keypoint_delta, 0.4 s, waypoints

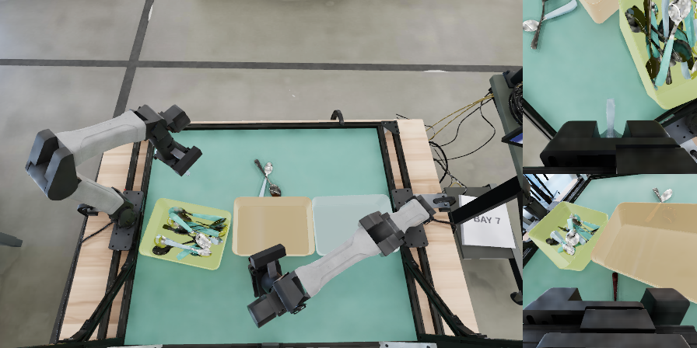R -14 972 106, -43 72 54, 89 23 40, 37. L -298 913 468, 16 98 -11, -60 1 -80, 8. Camera 1019, -1 91 42, 100 1 0

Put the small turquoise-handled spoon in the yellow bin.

R495527505510505505503498502 L516495439496501514481502504
